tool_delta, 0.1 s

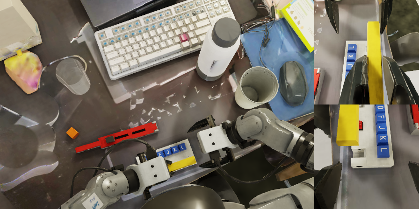R 96 933 87, -68 69 -24, -32 0 95, 79. L 28 896 37, 77 59 26, 33 -1 -94, 18. Camera 984, 0 98 20, 100 0 0

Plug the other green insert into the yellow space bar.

R496499500501499501501 L491501505500496500486
